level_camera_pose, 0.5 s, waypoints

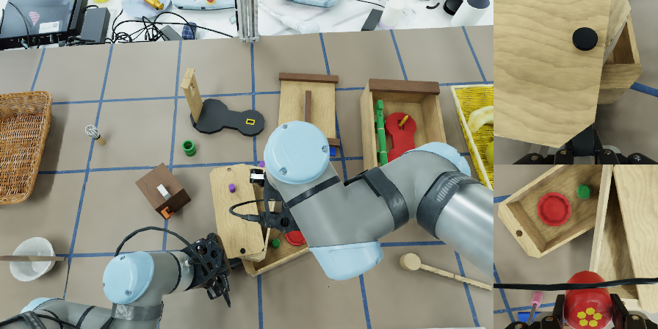R 52 638 239, 2 97 22, -99 0 11, 45. L -85 796 95, 42 89 16, 35 0 -94, 18. Camera 817, -4 91 41, 100 4 0
R513660310502597522401500511045 L479699274542589516535500406018

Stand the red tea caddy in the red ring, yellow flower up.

R523677292502597522401500511005 L479699274542589516535500406000
